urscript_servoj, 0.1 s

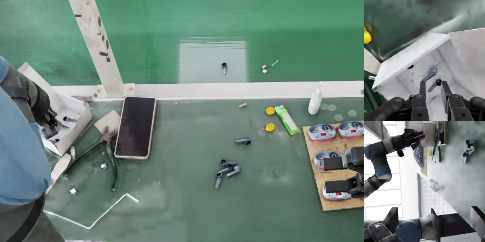R joints -89 -113 -146 0 168 11, 347 -169 151, 2 98 -20, -1 -20 -98, 87. L joints -62 -103 -129 -23 82 -94, 529 390 62, 30 0 -95, 83 50 26, 21. Camera -1 2 879, 54 10 -84, 5 -100 -9
servoj([-1.5498, -1.9676, -2.5438, 0.0036, 2.9312, 0.1933]) # right
rq_move(0) # right
servoj([-1.0798, -1.7900, -2.2428, -0.4074, 1.4245, -1.6369]) # left
rq_move(193) # left

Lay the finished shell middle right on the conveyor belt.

servoj([-1.0801, -1.7514, -2.2289, -0.4571, 1.4248, -1.6368]) # left
